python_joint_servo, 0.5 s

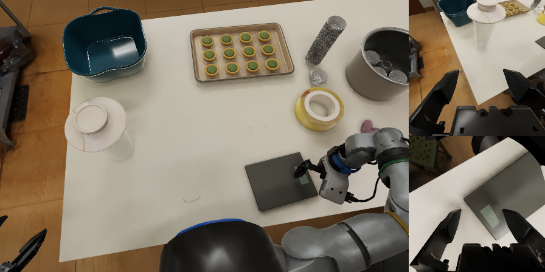R joints -44 -93 64 25 -22 -80 32, 141 -296 25, -16 29 -94, 55 82 16, 80. L joints 50 69 90 -5 -40 48 -85, 163 341 193, 71 -40 -58, -48 -88 2, 82. Camera 82 13 652, 37 -8 -92, -22 -98 0
right.servo_j([-0.773, -1.630, 1.122, 0.440, -0.389, -1.400, 0.552])
right.gripper.move(0.080)
left.servo_j([0.869, 1.209, 1.572, -0.096, -0.690, 0.833, -1.481])
left.gripper.move(0.082)

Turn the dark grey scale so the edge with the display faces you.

right.servo_j([-0.757, -1.627, 1.113, 0.403, -0.408, -1.362, 0.536])
